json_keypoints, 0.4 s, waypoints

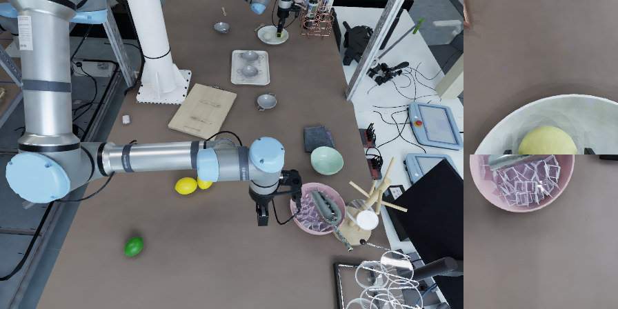R 489 -784 221, 4 2 -100, 7 -100 -2, 88. L 639 512 33, 0 0 -100, -24 -97 0, 68. Camera 413 -1129 1003, -3 57 -82, 100 6 1
{"right": {"points": [484.0, -786.4, 341.1, 485.0, -730.3, 222.1, 492.4, -837.6, 220.3]}, "left": {"points": [638.9, 511.9, 153.1, 628.5, 469.3, 33.1, 649.4, 554.6, 33.1]}}

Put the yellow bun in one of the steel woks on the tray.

{"left": {"points": [638.9, 511.7, 156.9, 630.4, 476.8, 36.9, 647.5, 546.6, 36.9]}}
